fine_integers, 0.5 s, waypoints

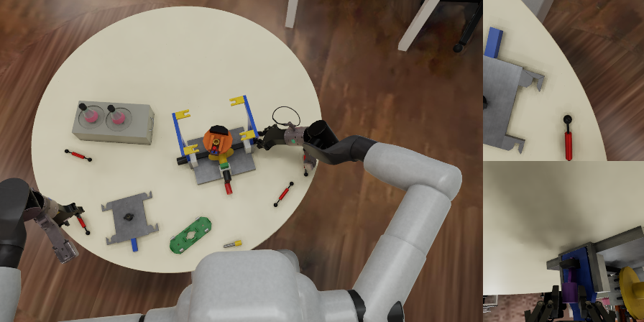R 526 -97 67, 36 62 -70, -81 58 10, 22. L 323 501 83, 1 0 -100, -48 87 -1, 33. Camera 63 -4 1176, 33 -2 -94, -11 -99 -2
52606,-9703,6747,-10577,21719,5736,2197,32346,50077,8290,-7857,30376,-77,3254

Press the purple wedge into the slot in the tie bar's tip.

52838,-10049,7659,-9351,22557,7690,2050,32368,50072,8328,-7842,30382,-57,3162
